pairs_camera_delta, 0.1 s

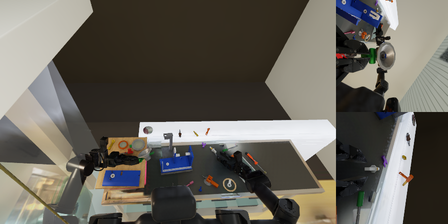R 391 327 1273, -45 -25 86, 87 -35 35, 35. L -173 273 933, 99 5 -9, -10 27 -96, 8. Camera 1179, 2 -68 -73

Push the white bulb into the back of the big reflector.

R: position x=-9 y=-7 z=+14 grip=-1 | L: position x=+0 y=+0 z=+0 rotation rx=+0.0 ry=+0.1 rz=+0.0 grip=-8
